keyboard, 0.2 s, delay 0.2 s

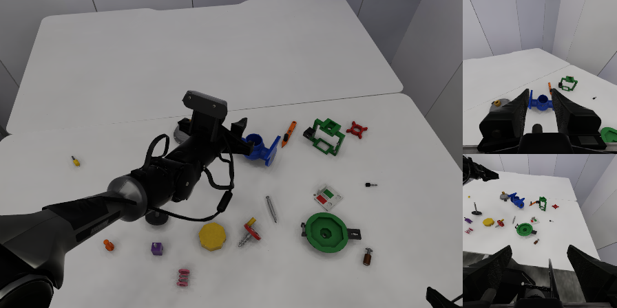R 328 464 123, -19 57 80, 96 -4 26, 100. L 2 472 441, 44 33 84, 89 -3 -45, 39. Camera 688, 0 80 60, 100 0 0

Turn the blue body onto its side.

L> d17 f23 w6 i1 e1 x1
